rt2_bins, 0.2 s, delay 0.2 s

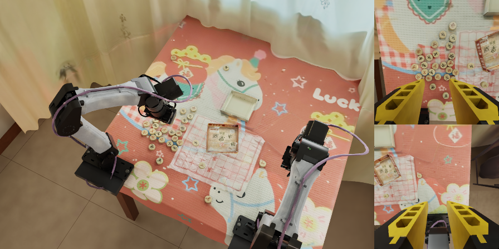R 190 -312 226, 33 -1 -95, -1 -100 0, 34. L 221 183 133, 32 1 -95, 4 -100 0, 44. Camera -367 -210 1223, 46 23 -85, 44 -90 0

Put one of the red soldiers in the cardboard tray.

0 128 128 128 128 128 128 163 150 132 108 127 145 136 136
